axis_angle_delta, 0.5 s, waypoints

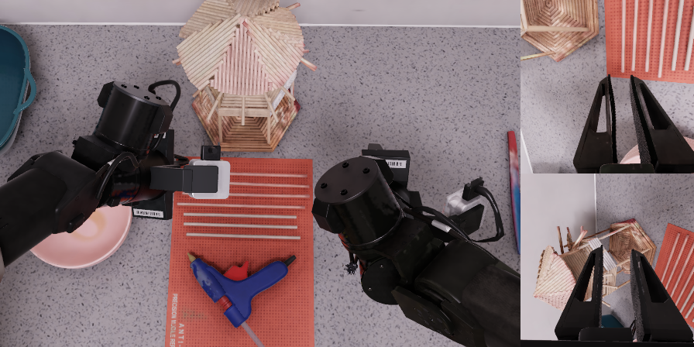R 366 -130 204, 76 -8 -64, -65 -1 -76, 20. L 389 97 102, 33 -36 -87, -93 3 -37, 16. Camera 149 7 857, 30 -2 -95, 0 -100 2

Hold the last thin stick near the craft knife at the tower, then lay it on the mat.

done
